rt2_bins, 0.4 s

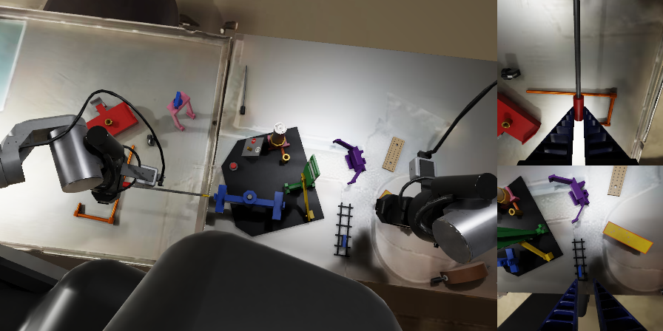R 332 -238 186, 18 20 -96, 17 -97 -17, 22. L 198 348 93, 0 -1 -100, -97 -23 0, 14. Camera 140 -1 973, 23 9 -97, 35 -94 0

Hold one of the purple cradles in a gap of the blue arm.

0 153 149 102 116 147 35 203 128 128 128 129 128 129 255
